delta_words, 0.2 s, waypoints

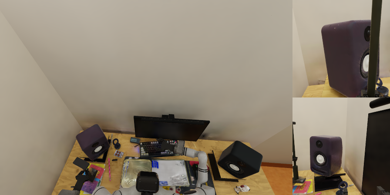R 101 973 413, -91 23 35, 34 -7 94, 61. L -425 1064 251, 8 22 97, 99 10 -11, 14. Camera 1289, 1 73 68, 100 -2 0

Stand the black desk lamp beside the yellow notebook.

R right 0 open 1 L left 34 up 1 near 5 ccw 4 close 14
